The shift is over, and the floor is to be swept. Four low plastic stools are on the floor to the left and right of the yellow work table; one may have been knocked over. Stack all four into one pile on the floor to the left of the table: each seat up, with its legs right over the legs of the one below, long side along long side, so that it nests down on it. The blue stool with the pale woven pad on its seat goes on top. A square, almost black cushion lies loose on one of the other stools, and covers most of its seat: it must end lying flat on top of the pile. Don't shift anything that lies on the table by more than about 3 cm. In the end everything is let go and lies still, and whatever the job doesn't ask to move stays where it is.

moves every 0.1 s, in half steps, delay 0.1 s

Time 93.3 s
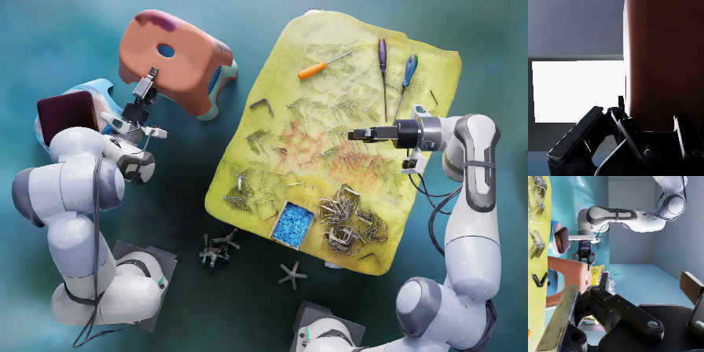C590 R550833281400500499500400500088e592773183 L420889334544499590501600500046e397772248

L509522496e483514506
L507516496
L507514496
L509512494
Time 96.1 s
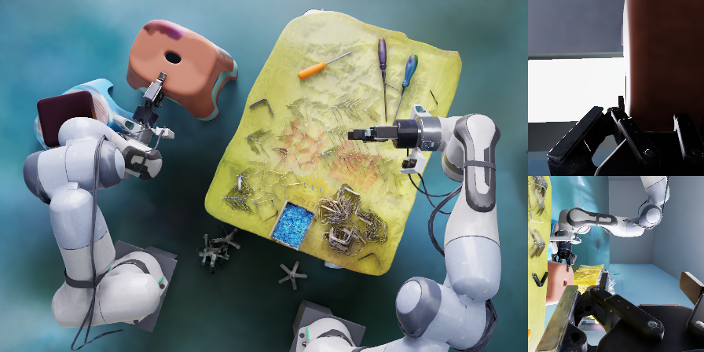C590 R550833281400500499500400500088e592773183 L421919336542503591499600498046e391798258

L502524500
L502520500
L504520499
L504522497
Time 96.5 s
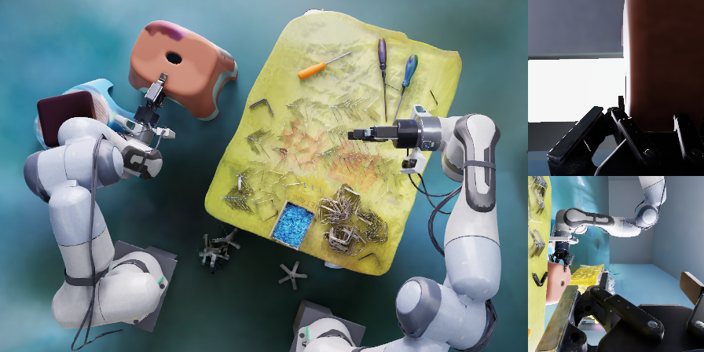C590 R550833281400500499500400500088e592773183 L421922336542502591500600498046e390802259

L503524495
L501526496e484534501
L501522496e482530502
L499518494
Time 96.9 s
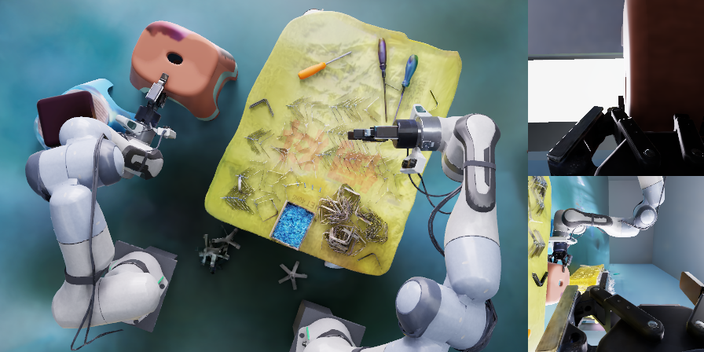C590 R550833281400500499500400500088e592773183 L421924336542501591500600499046e389804259

L499514496
L499512496
L501512496
L501512496
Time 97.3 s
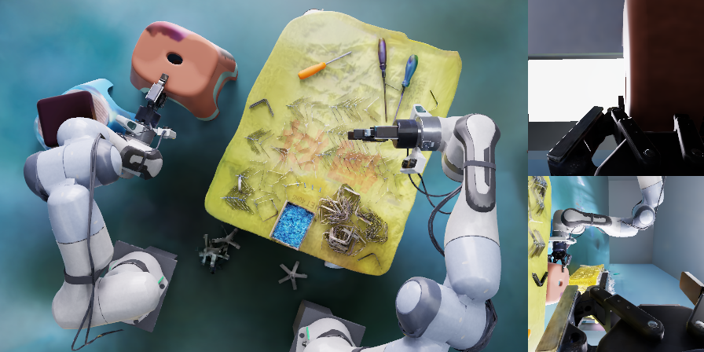C590 R550833281400500499500400500088e592773183 L421925336542501591500600499046e388806259

L501512496
L501512496
L501512496
L502512498
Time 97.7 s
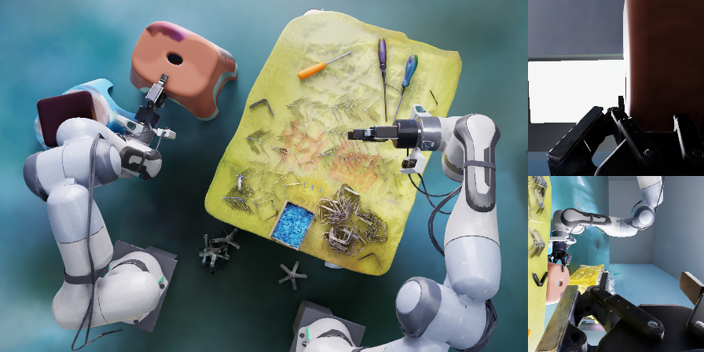C590 R550833281400500499500400500088e592773183 L421925336543499590500600501046e387806259

L502512498
L502512498
L502512498
L501512496
L500510492
L500512492498500500514
L500510492498500500512
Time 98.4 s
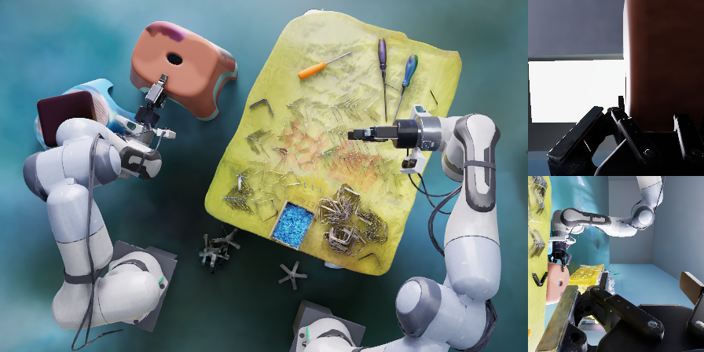C590 R550833281400500499500400500088e592773183 L421925336543499590500600501046e387807259

L500510492496500501512
L500514492496500503509
L500526490491500504500
L500526490491500504500
